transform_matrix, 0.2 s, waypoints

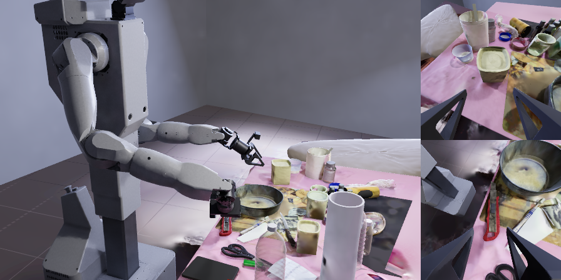R 619 -219 80, -23 60 -77, 94 35 -1, 63. L 614 272 104, 76 30 -58, 37 -93 0, 89. Base. Camera 1106 -1566 895, -35 87 -34, 93 37 0
right matrix: -0.262 0.938 -0.229 0.619 0.719 0.348 0.601 -0.219 0.644 -0.007 -0.765 0.080; gripper: 0.063
left matrix: 0.535 0.371 0.760 0.614 0.213 -0.929 0.303 0.272 0.818 0.000 -0.576 0.104; gripper: 0.089
base: 0.000 0.000 0.000

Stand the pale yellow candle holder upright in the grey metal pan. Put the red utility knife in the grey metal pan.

right matrix: -0.262 0.939 -0.224 0.622 0.719 0.344 0.603 -0.221 0.644 -0.003 -0.765 0.077
left matrix: 0.533 0.364 0.764 0.624 0.225 -0.931 0.287 0.257 0.816 0.019 -0.578 0.103
